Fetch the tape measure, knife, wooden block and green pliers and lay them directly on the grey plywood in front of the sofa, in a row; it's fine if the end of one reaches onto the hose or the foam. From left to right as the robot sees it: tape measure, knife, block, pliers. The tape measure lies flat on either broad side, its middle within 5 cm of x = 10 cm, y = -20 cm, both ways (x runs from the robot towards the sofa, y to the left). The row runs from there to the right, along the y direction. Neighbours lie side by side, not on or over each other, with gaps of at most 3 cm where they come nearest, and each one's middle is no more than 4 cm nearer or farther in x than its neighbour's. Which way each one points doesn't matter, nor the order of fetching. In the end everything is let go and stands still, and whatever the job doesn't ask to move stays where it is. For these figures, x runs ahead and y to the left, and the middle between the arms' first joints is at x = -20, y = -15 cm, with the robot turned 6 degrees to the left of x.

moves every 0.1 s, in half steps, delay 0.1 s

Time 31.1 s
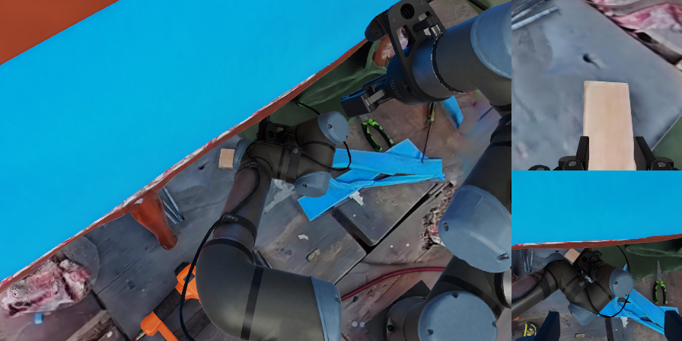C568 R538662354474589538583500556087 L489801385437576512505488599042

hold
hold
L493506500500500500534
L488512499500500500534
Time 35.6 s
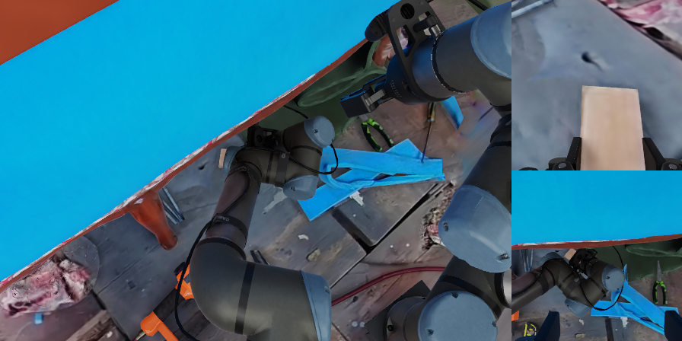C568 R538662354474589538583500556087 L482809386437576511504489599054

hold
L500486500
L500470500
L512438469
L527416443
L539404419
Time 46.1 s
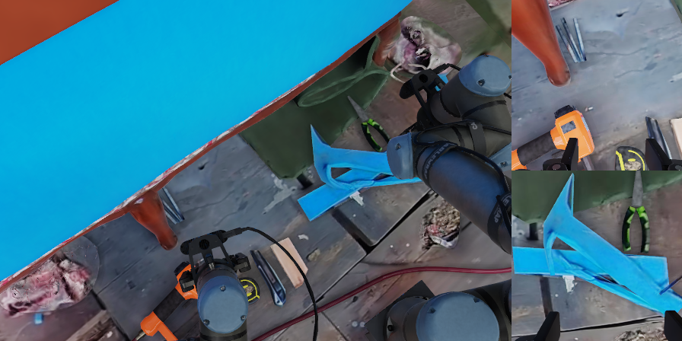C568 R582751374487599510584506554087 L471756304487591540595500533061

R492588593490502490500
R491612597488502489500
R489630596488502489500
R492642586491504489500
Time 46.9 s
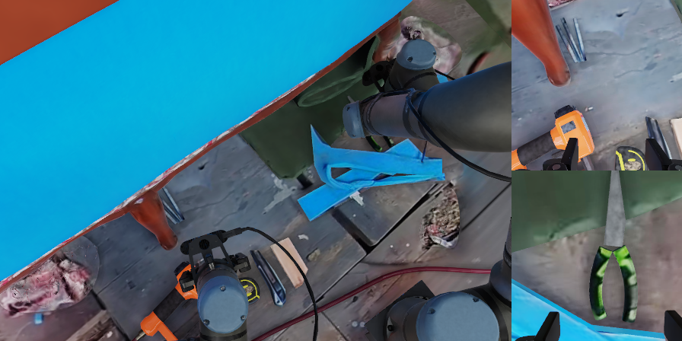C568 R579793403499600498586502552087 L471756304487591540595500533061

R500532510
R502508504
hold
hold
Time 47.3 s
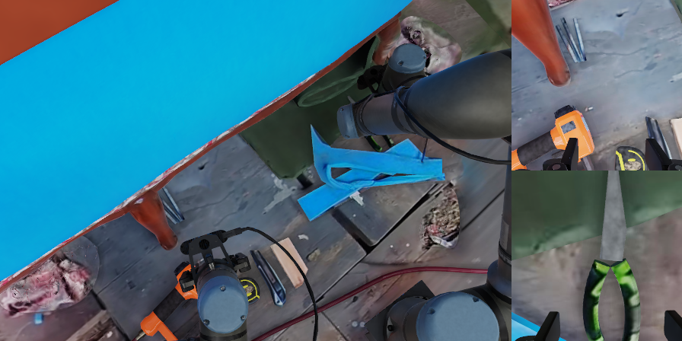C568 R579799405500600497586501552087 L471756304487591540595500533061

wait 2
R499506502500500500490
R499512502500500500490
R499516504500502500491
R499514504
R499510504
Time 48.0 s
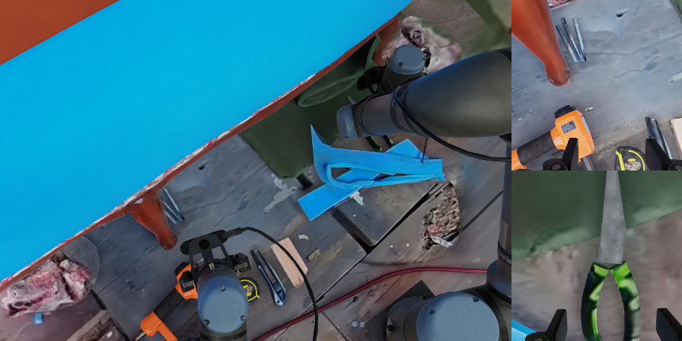C568 R579801405500600498586501551077 L471756304487591540595500533061

R500510500
R500510500
R500512500
R500510500
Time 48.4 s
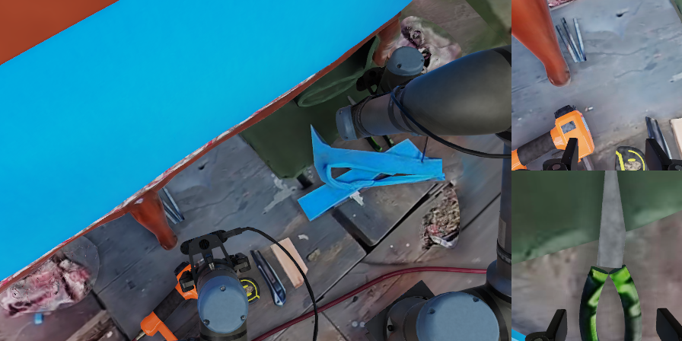C568 R579803406500600498586501551077 L471756304487591540595500533061

R500508500
R500506500
R500508500
R500506500
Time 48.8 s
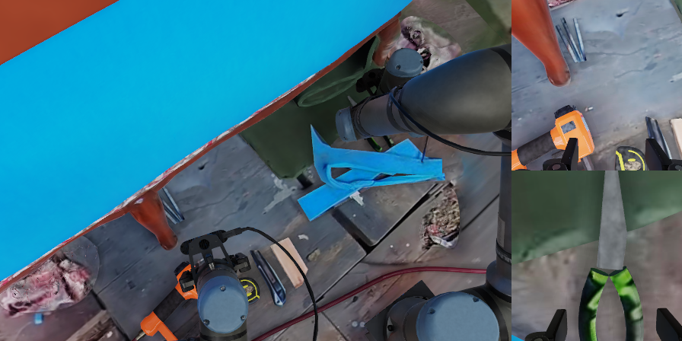C568 R579804406500600498586501551077 L471756304487591540595500533061

R500506500
R500506500
R500506500
R500506500
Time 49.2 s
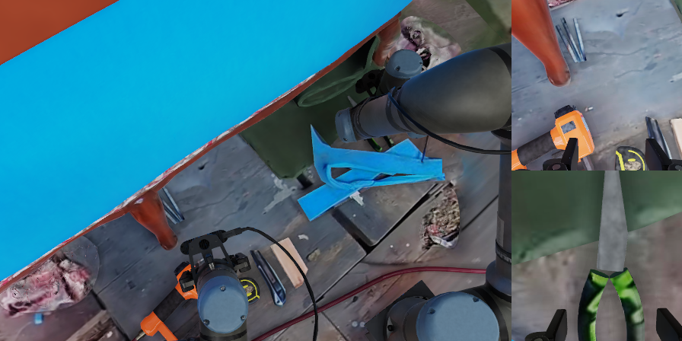C568 R579806406500600498586501551077 L471756304487591540595500533061

R500504500
R498506499
R498506499
R498506499
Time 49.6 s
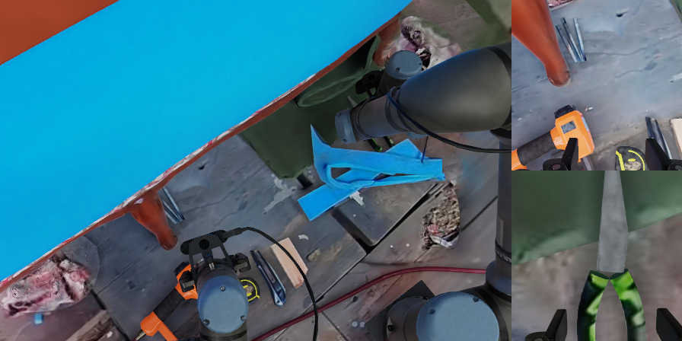C568 R579806406500600498586501551077 L471756304487591540595500533061

R500506500
R500504500
hold
hold
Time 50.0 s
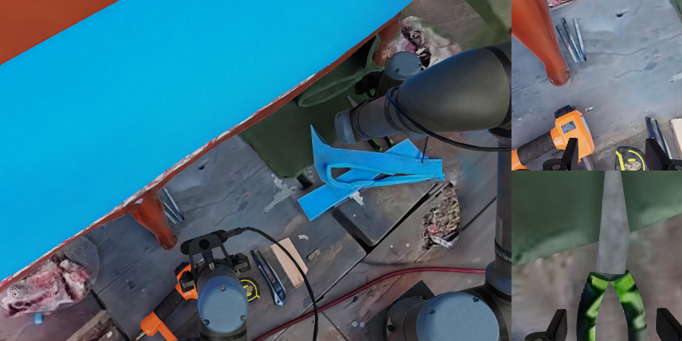C568 R579807406500600498586501551077 L471756304487591540595500533061

hold
hold
R500500500500500500460
R500500500500500500460
R500500500500500500460
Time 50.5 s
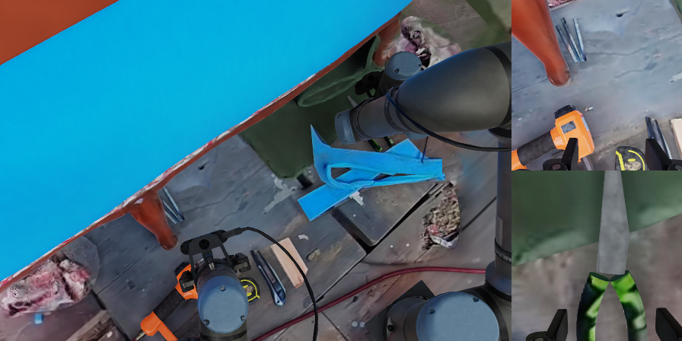C568 R579807406500600498586501551068 L471756304487591540595500533061

R500500500500500500460
R500500500500500500460
R498500499500500500460
hold
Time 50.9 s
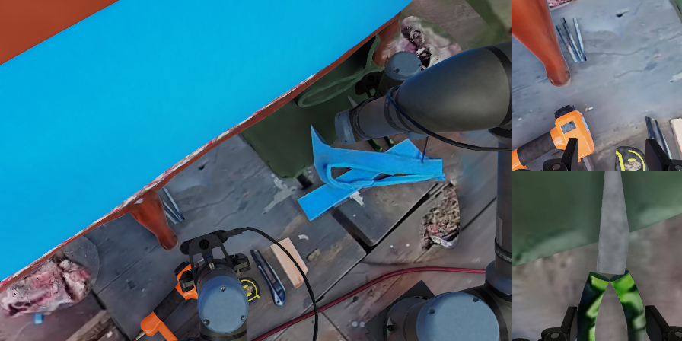C568 R579807406501600498586501551060 L471756304487591540595500533061

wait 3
R500486500
R500470500
R485438469
R472418440
R460404416
R461404417
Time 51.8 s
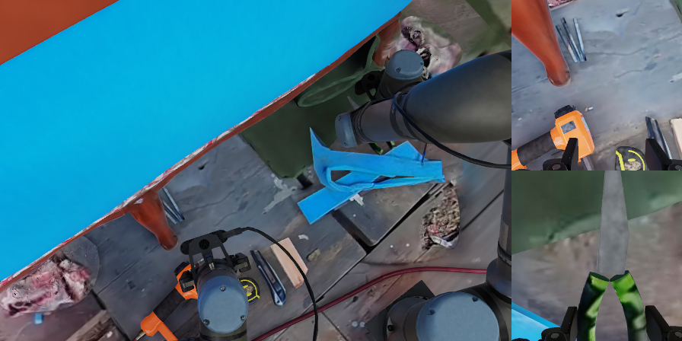C568 R576797399501600497586501551060 L471756304487591540595500533061

R461404417
R461406417
R461406417
R461406417
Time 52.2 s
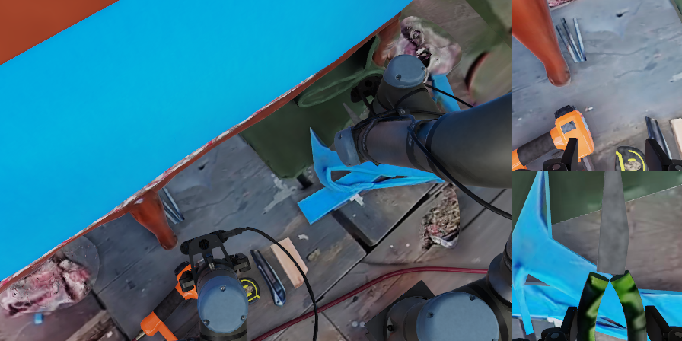C568 R569780383501600497586501551060 L471756304487591540595500533061

R475440450
R488474479
hold
hold
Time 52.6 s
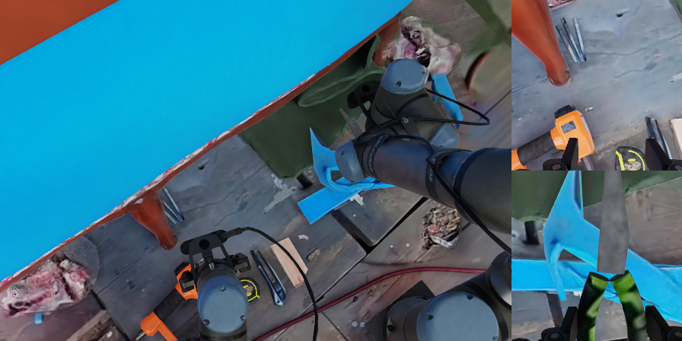C568 R565770375501600497586501551060 L471756304487591540595500533061

hold
R491506496
R467528478497500500490
R433558449
R409586418496500499490
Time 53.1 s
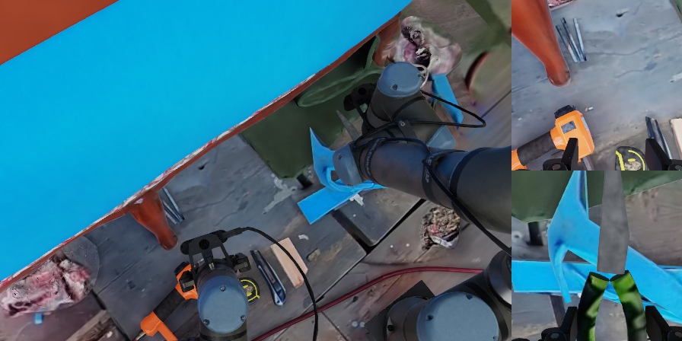C568 R561773373500600497586501551060 L471756304487591540595500533061

R398600388494502498490
R403604362492502497490
R418596344494502495490
R440582338495502494490
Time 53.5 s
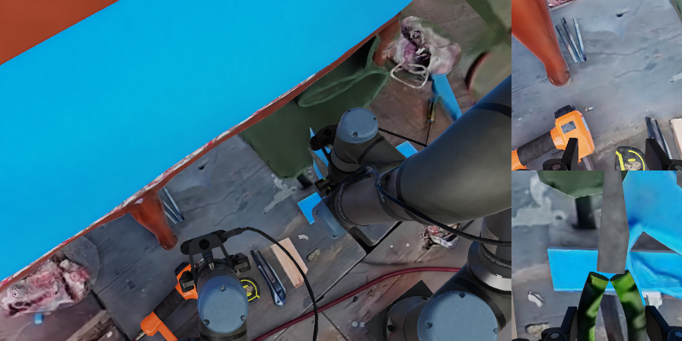C568 R544790352501600494587502550060 L471756304487591540595500533061

R466566344495502494490
R487548359495502494490
R502530382496502495490
R508516411
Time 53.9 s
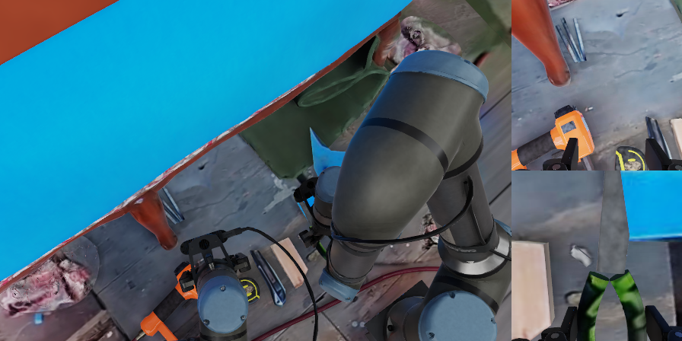C568 R537802322505599490587500549060 L471756304487591540595500533061

R508508444500500497490
R505504476
R502502494
hold
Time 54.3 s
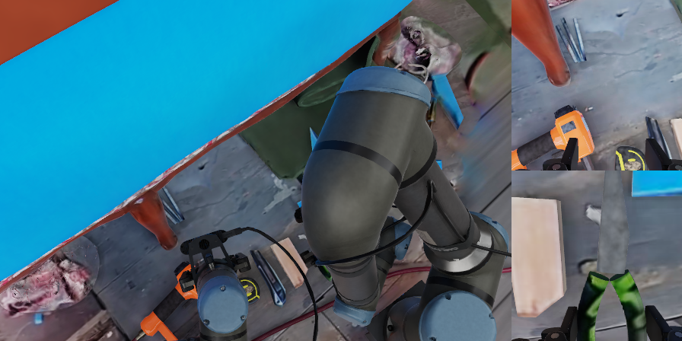C568 R538803315506599490587499549060 L471756304487591540595500533061

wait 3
R502510501
R502518501
R500524500
R500520500
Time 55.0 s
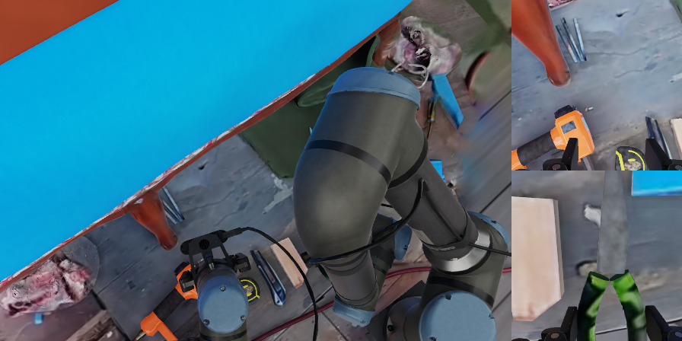C568 R539806316506599490587499549060 L471756304487591540595500533061

R499514502
R499512502
R499512502
R500516500
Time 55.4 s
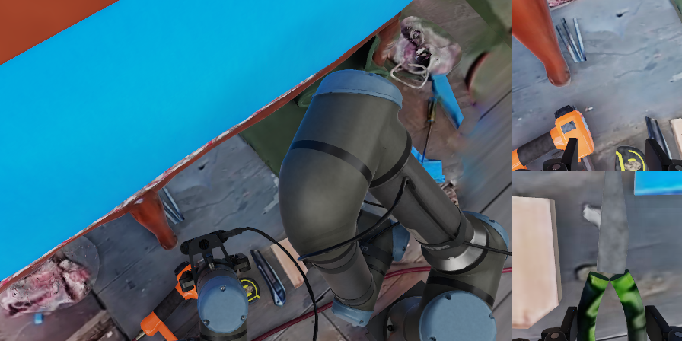C568 R539808316506599490587499549060 L471756304487591540595500533061

R499514502
R499514502
R499510502
R500510500
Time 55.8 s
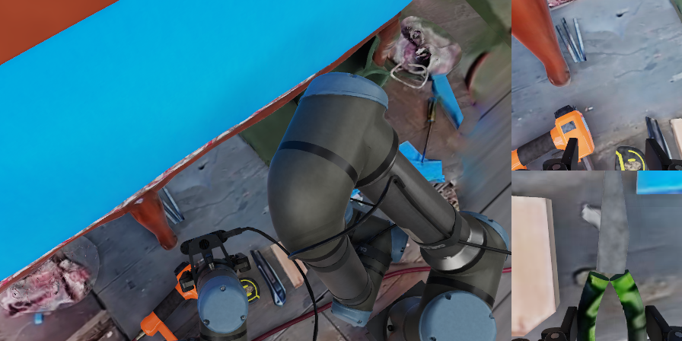C568 R539810316506599490587499549060 L471756304487591540595500533061

R500508500
R497510500
R497508500
R497508500
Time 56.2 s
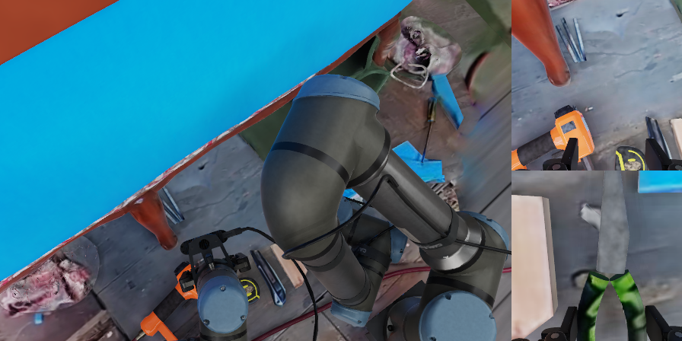C568 R538812316506599490587499549060 L471756304487591540595500533061

R500506500
R499506502
R499506502
R499506502
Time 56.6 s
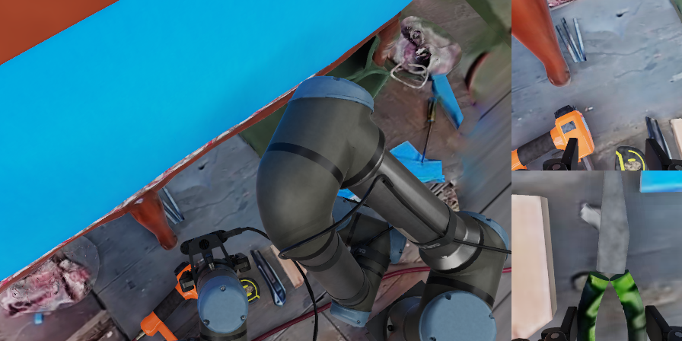C568 R539813316507599490587499549060 L471756304487591540595500533061

R500506500
R500506500
R499506502
R497506500
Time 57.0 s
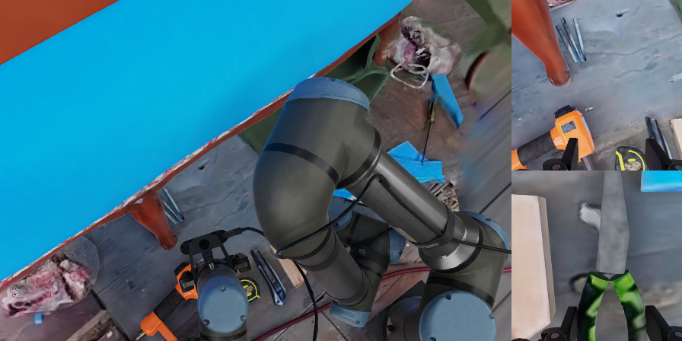C568 R539814316507599490587499549060 L471756304487591540595500533061

R497506500
R500506500
hold
hold
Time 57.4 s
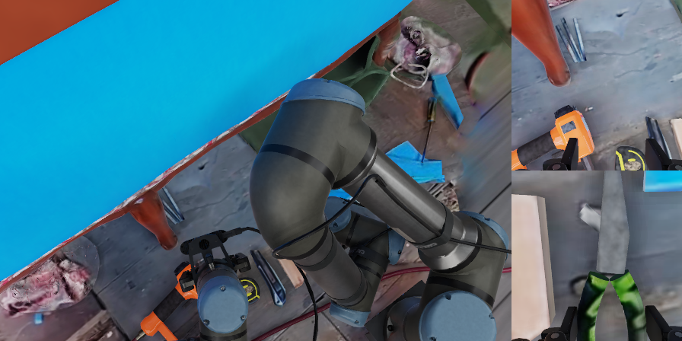C568 R538815316506599490587499549060 L471756304487591540595500533061

hold
hold
R500500500500500500514
R500500500500500500507
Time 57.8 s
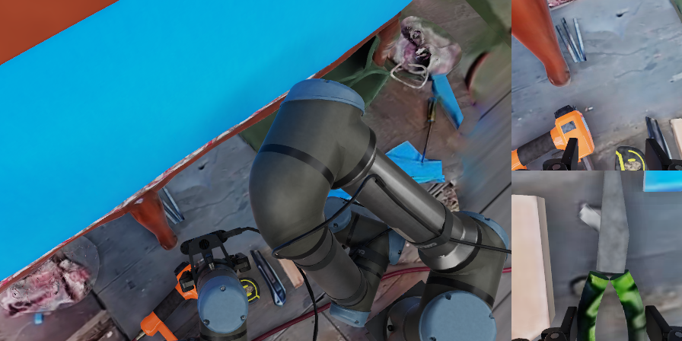C568 R538815316506599490587499549060 L471756304487591540595500533061

R500498500500500500507
hold
R500460500
R500420500
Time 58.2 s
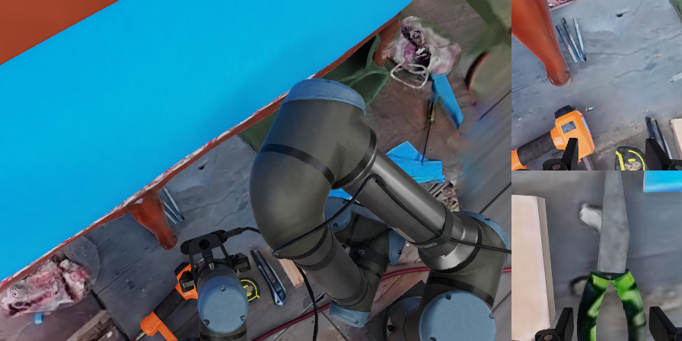C568 R539815316507599490587499549067 L471756304487591540595500533061

R489384519
R478380536
R481420533
R491466513
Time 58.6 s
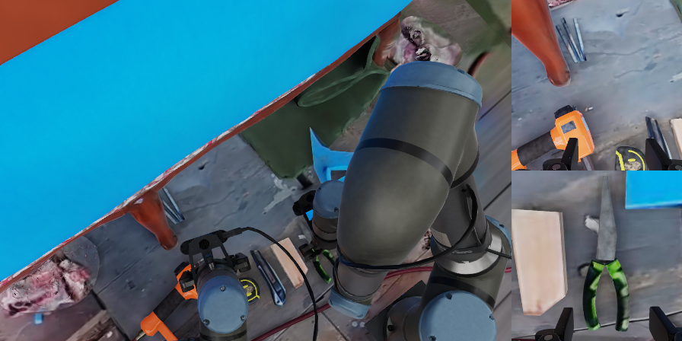C568 R537796319507599490587499549067 L471756304487591540595500533061

hold
hold
hold
hold
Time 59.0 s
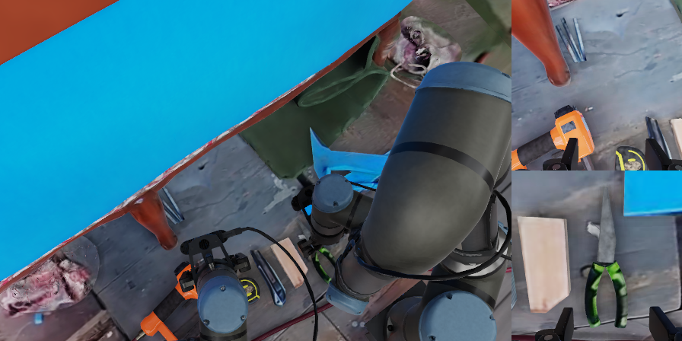C568 R536794320506599490587499549067 L471756304487591540595500533061

hold
hold
hold
hold
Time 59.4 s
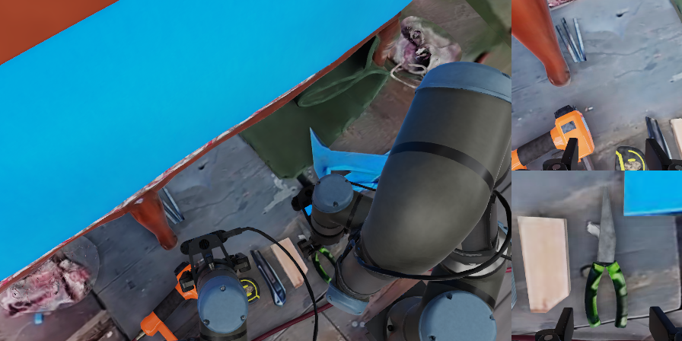C568 R536794320506599490587499549067 L471756304487591540595500533061

hold
hold
hold
hold
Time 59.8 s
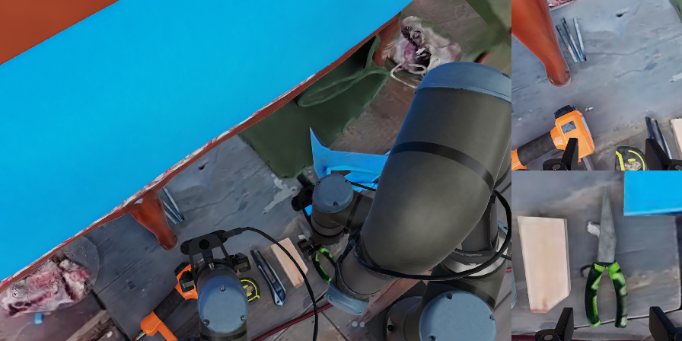C568 R536794320506599490587499549067 L471756304487591540595500533061

hold
hold
hold
hold
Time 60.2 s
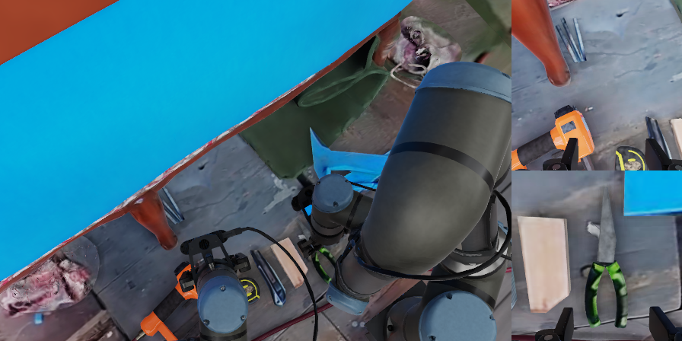C568 R536794320506599490587499549067 L471756304487591540595500533061

done
